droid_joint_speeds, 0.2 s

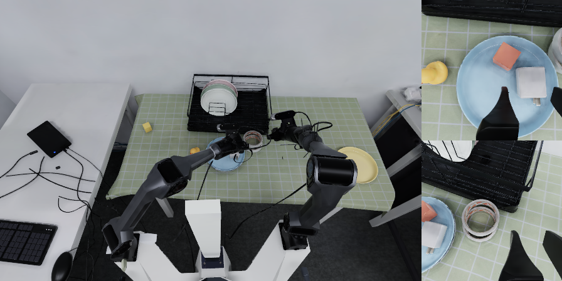R joints -10 93 -47 57 16 -73, 396 -316 153, 64 14 -75, 21 -98 0, 35. L joints -55 136 -116 26 60 -68, 363 -111 97, 44 -2 -90, -6 -100 -1, 55. Camera -177 -19 978, 55 -1 -83, -6 -100 -3

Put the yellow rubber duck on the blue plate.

[0.00, 0.00, 0.00, 0.00, 0.00, 0.00, 0.64, 0.28, -0.49, 0.86, -0.18, -0.48, 0.57, 0.44]
